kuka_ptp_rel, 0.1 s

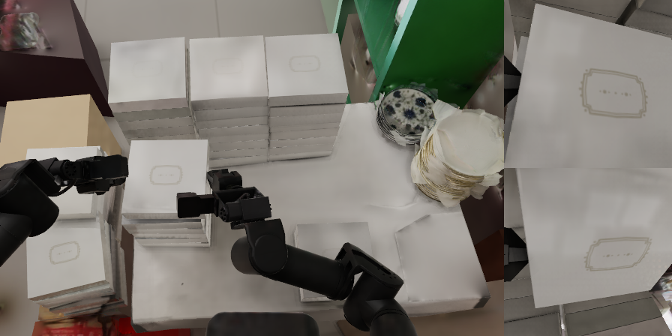R joints -45 -6 67 -108 54 65 60, 490 128 266, 65 42 -64, 71 -2 71, 0. L joints -97 83 -101 -109 25 21 -49, 479 354 263, 38 -35 -86, -93 -16 -34, 0. Camera 43 5 1232, 44 3 -90, 5 -100 -1

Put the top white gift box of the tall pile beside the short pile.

R: PTP_REL {A1 0.23, A2 -4.40, A3 -1.63, A4 -3.04, A5 -3.72, A6 -1.33, A7 -0.94}
L: PTP_REL {A1 -0.12, A2 -2.79, A3 0.49, A4 -1.74, A5 1.83, A6 4.43, A7 2.09}
L: GRIP(0.2)
